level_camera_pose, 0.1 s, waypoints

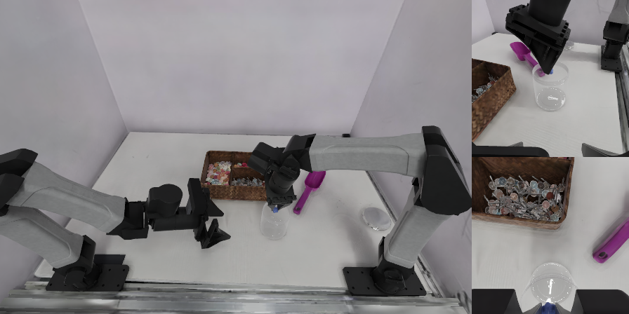R 122 569 417, -3 92 39, 100 0 8, 15. L -34 579 362, 90 33 27, 29 1 -96, 73. Camera 678, 0 66 75, 100 -1 0
R531642354497592539600500508015 L492645340590533527529501404073

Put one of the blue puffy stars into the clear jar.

R532651355501593536600496508013 L492645340590533527529501404074
